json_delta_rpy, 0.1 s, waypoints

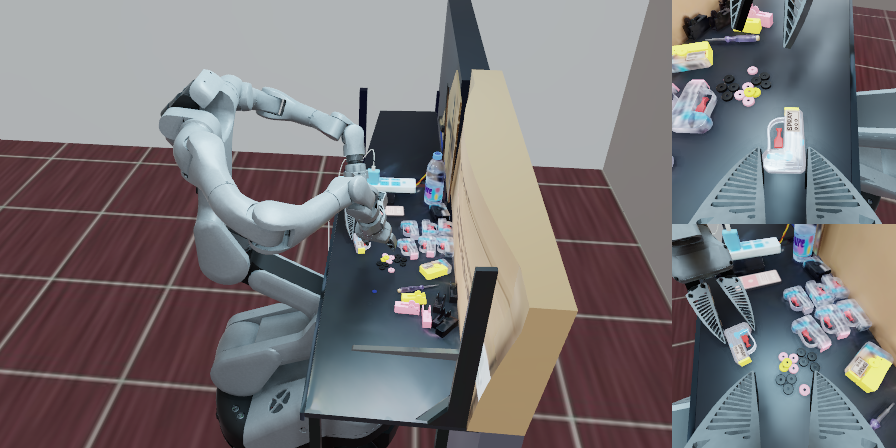R 487 15 94, 15 55 -82, 97 -26 0, 74. L 417 162 22, 14 -55 -82, -97 -25 0, 57. Camera 511 -1551 1239, -9 82 -56, 99 10 0

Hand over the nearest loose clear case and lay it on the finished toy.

{"right": {"position": {"x": -0.2, "y": 0.0, "z": -1.2}, "grip": 0.62}, "left": {"position": {"x": -0.9, "y": 0.1, "z": -0.7}, "rotation": {"roll": -0.3, "pitch": -0.6, "yaw": 0.6}, "grip": 0.13}}
